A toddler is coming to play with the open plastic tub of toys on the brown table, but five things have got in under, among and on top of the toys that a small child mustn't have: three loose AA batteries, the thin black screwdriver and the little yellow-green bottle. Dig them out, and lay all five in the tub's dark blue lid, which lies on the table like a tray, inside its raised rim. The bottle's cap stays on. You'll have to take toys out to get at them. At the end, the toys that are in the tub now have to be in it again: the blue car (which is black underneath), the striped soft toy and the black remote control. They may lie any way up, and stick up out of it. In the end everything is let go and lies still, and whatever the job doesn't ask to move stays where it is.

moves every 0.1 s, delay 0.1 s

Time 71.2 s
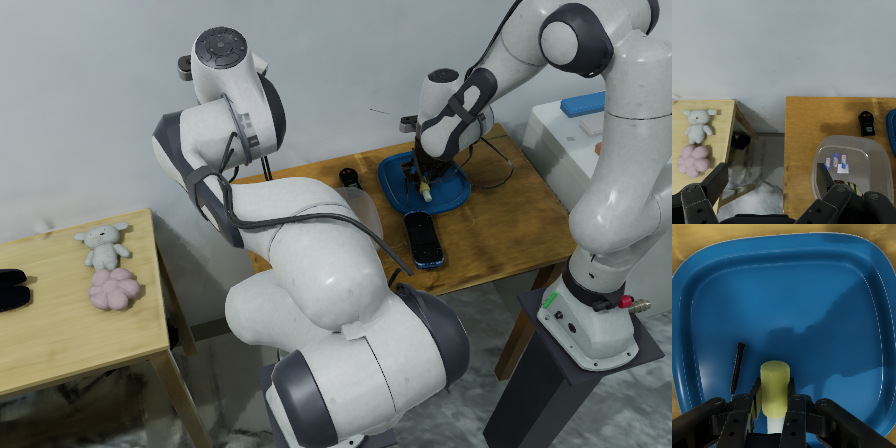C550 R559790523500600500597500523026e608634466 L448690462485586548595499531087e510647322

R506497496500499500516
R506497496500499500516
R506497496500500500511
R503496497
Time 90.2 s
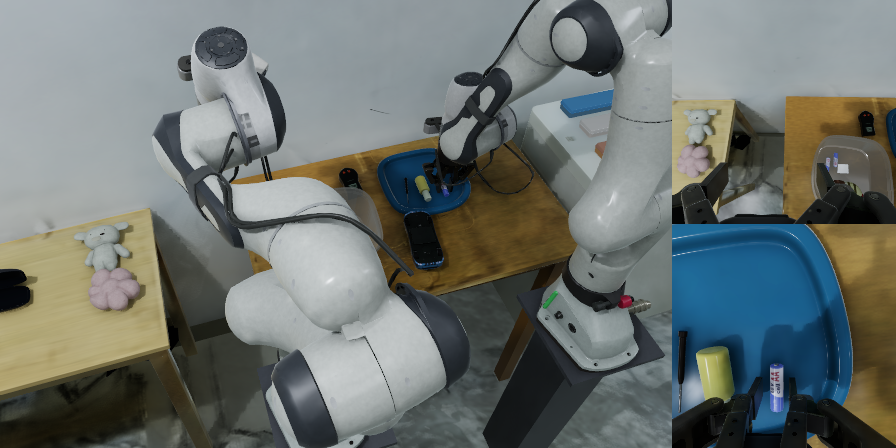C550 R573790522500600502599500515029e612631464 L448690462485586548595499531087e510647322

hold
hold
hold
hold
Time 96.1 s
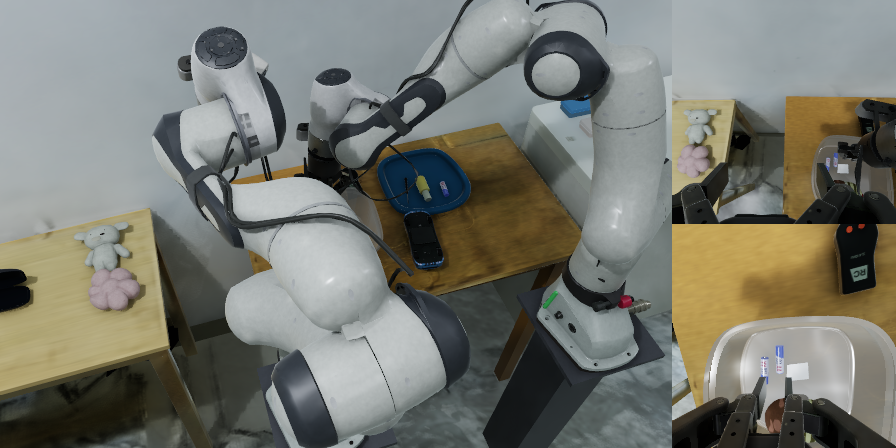C550 R492766486493600496599508513022e592635454 L448690462485586548595499531087e510647322

R503497499
R503497499
R503497500
R503497500
R503497500
R503498499
R503500499
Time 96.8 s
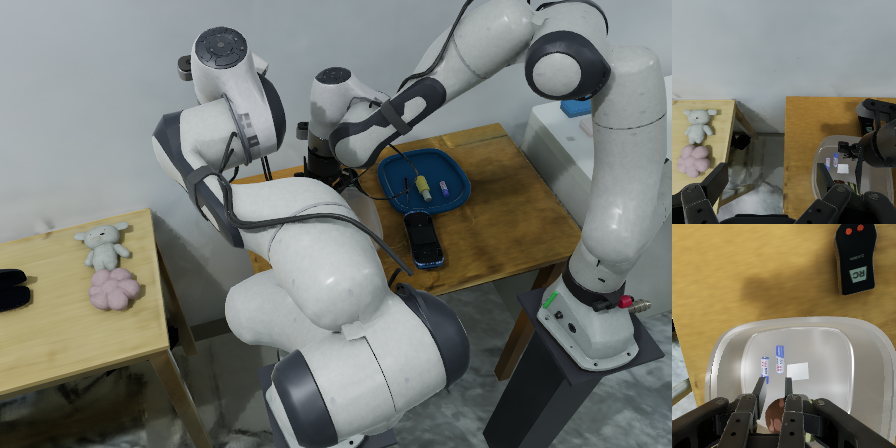C550 R492765487493600497599508513022e592635453 L448690462485586548595499531087e510647322

R503501499
R503501499
R502501499
hold
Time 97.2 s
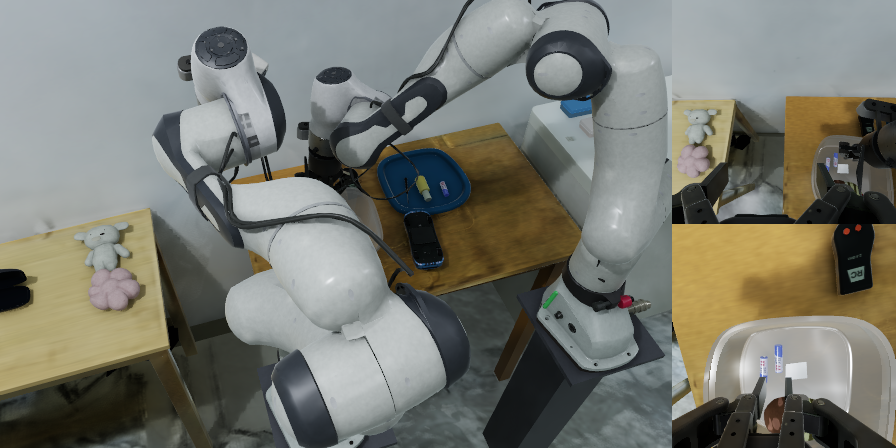C550 R493765486493600496599507514022e592635453 L448690462485586548595499531087e510647322

hold
hold
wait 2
R495511499
R492521498501501501500
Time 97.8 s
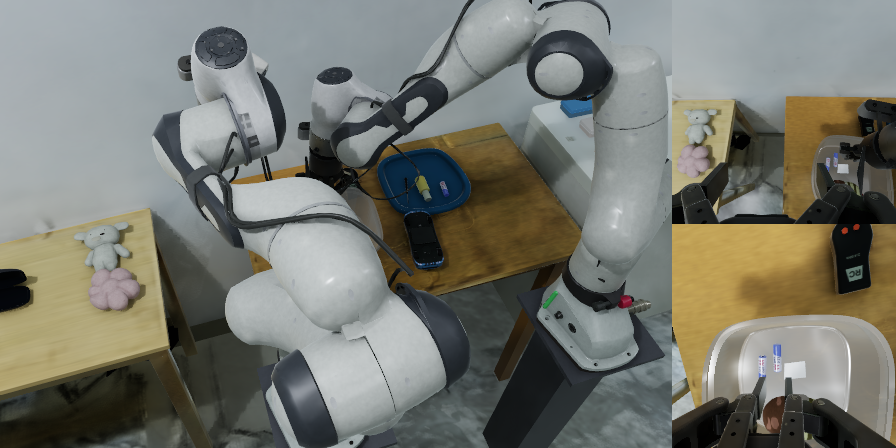C550 R493765486493600497599507514022e592635453 L448690462485586548595499531087e510647322

R491535498
R490547498
R491545499
R492544500
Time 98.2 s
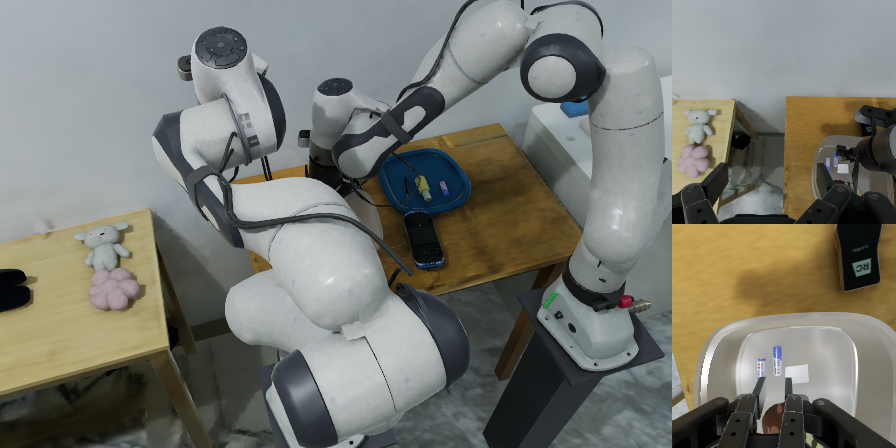C550 R492773485492600498599508513022e589637454 L448690462485586548595499531087e510647322

R493538501
R493532501
R492528501
R492522501
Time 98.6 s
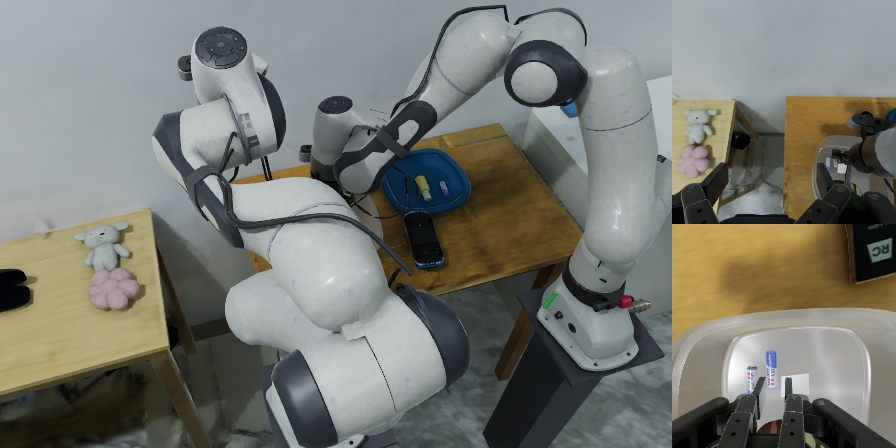C550 R493783484492600498599508513022e585642457 L448690462485586548595499531087e510647322

R492516502
R491511503
R491508503
R491507503
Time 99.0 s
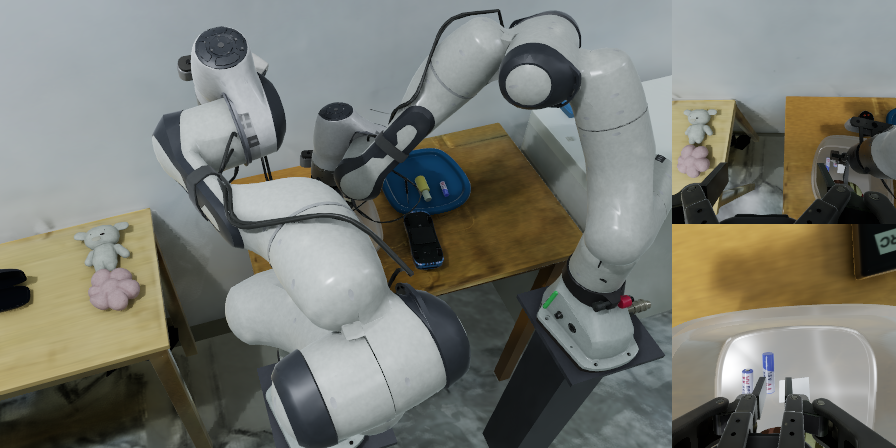C550 R493784484492600498599508513022e584643457 L448690462485586548595499531087e510647322

R491507503
R491507503
R491510502
R493513502
R495513501
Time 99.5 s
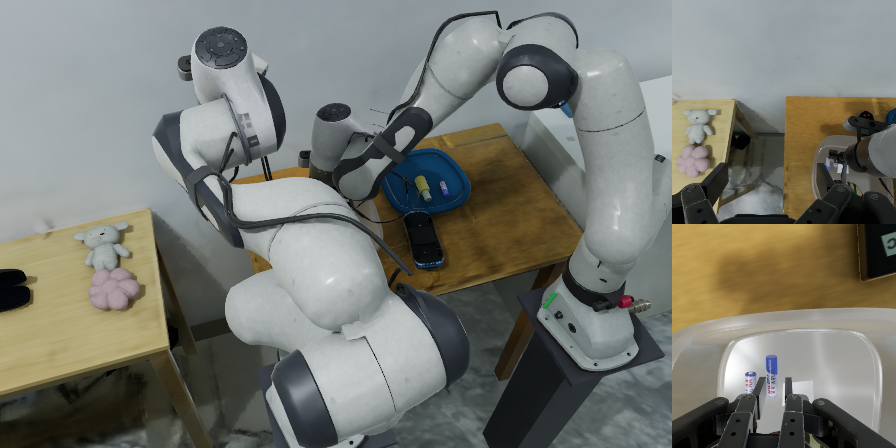C550 R491787485492600498599508513022e583645458 L448690462485586548595499531087e510647322

R497512501
R498511500
R498510500
R498507500
